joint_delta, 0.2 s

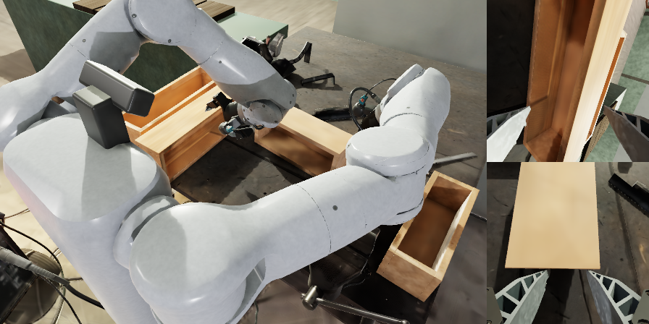R joints 3 -67 -18 -37 42 6 69, 610 -133 127, 16 43 -89, 99 -5 16, 40. L joints -31 -97 63 -82 -21 -18 -84, 441 213 139, 4 79 -61, -25 60 76, 82. Camera -103 -355 706, 55 48 -68, 66 -76 0

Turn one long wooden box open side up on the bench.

R500500500500500500500501 L490441532406569506499501
